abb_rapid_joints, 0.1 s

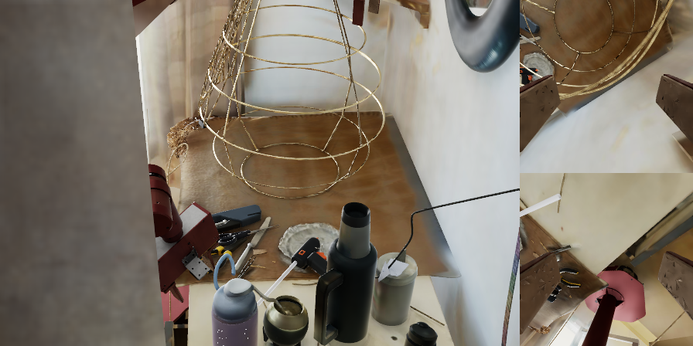R joints -11 53 57 -105 63 98 54, 381 -267 122, 2 31 -95, -21 -93 -31, 74. L joints -122 109 127 -113 -25 -71 42, 378 385 404, -1 -2 -100, -3 100 -2, 74. Camera 1057 -1087 1084, -45 69 -57, 84 54 0
T_ROB_R: MoveAbsJ [-10.7,53.4,56.5,-104.8,63.3,98.0,54.0], vmax, fine, tool0;
T_ROB_R: g_MoveTo 74.0;
T_ROB_L: MoveAbsJ [-122.4,108.8,127.2,-112.7,-25.1,-70.5,42.4], vmax, fine, tool0;
T_ROB_L: g_MoveTo 74.0;

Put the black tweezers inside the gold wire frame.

T_ROB_R: MoveAbsJ [-9.6,54.5,52.1,-102.8,63.9,92.2,41.7], vmax, fine, tool0;
